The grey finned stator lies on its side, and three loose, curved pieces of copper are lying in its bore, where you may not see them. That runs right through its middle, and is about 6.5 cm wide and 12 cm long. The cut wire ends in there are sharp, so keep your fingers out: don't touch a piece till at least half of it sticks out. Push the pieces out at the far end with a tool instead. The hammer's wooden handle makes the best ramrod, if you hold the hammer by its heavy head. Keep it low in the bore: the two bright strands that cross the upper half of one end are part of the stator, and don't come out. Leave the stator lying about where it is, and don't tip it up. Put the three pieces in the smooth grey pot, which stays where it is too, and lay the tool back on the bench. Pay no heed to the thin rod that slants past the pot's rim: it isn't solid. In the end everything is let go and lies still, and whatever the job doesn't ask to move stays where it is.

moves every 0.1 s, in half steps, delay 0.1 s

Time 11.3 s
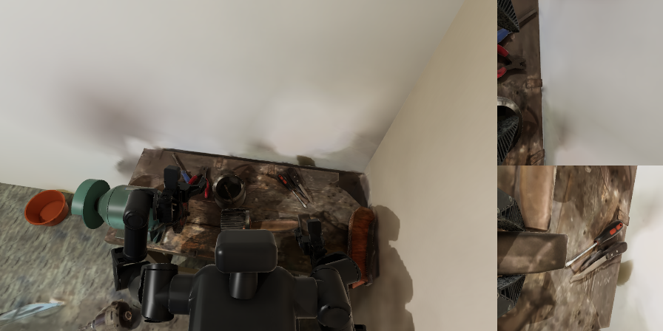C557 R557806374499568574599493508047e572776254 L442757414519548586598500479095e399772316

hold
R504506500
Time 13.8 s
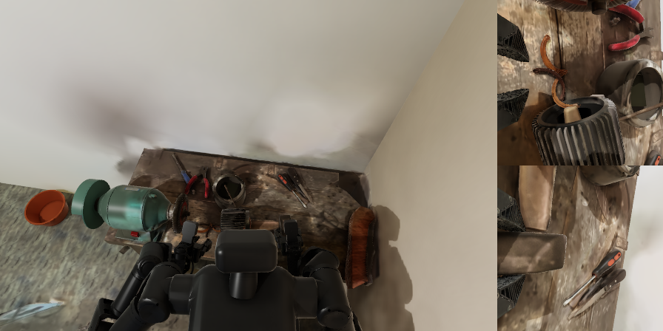C557 R536807373499568574600494507047e573779261 L450803359516579559597499475035e391767267

hold
hold
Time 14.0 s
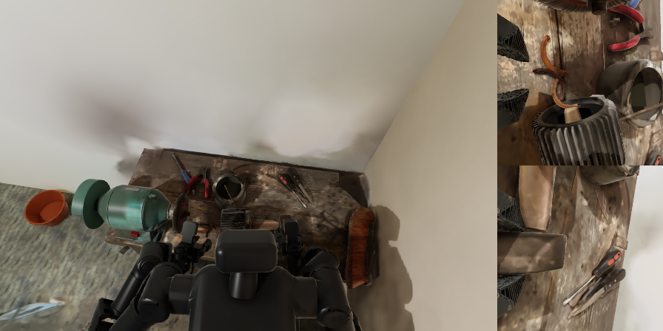C557 R536807373499568574600494507047e573779261 L450803359516579559597499475035e390767267

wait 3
R492500501
R484500499
R478502500502500500490e523496510
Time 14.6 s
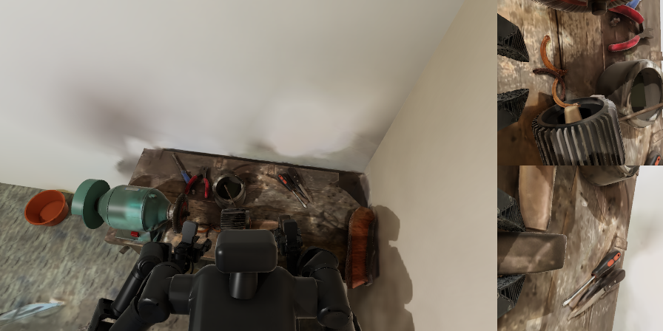C557 R535807373499567574600494507047e573779261 L450803359516579559597499475035e390767267

R480502500e533492511
R490504497
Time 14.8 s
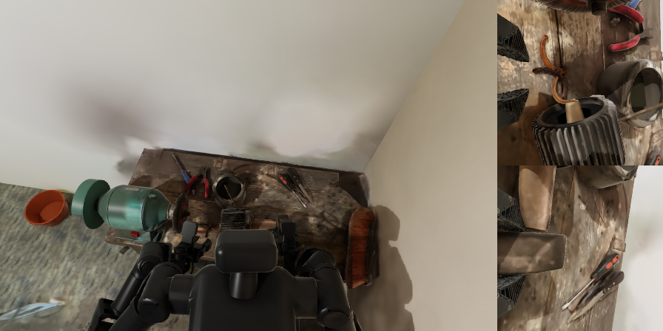C557 R533806373499567574600494506047e574779262 L450803359516579559597499475035e390767267

hold
hold
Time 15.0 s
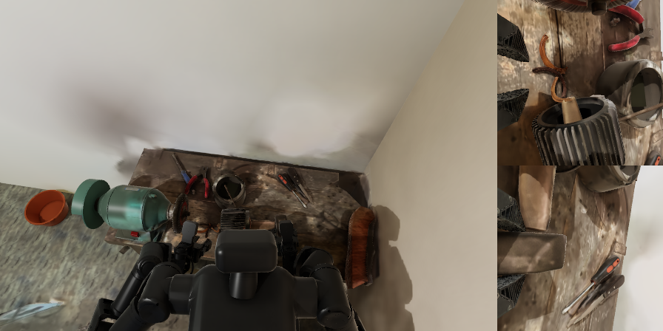C557 R532807373498567574600494507047e576779263 L450803359516579559597499475035e390767267

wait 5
R508504495500502502490e503494488
R529510483497510508490e496484460
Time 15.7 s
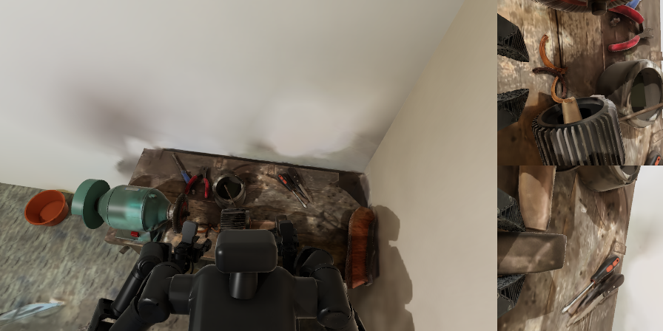C557 R532807373498567575600495507047e576778261 L450803359516579559597499475035e390767267

R559518464493520513490e489470427
R590520450491528515490e481452399
